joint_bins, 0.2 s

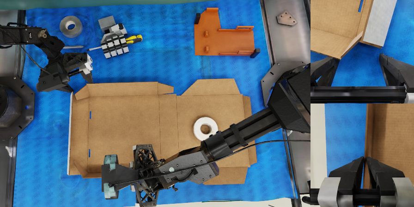R joints 26 32 -10 -8 45 30, -227 53 61, -7 40 -92, 100 2 -7, 3. L joints 36 -3 53 -41 49 144, 56 217 29, -41 -27 -87, -24 95 -18, 61. Camera -170 -7 771, 20 -1 -98, -6 -100 0

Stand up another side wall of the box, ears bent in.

128 128 128 128 128 128 0 122 120 135 124 121 121 255
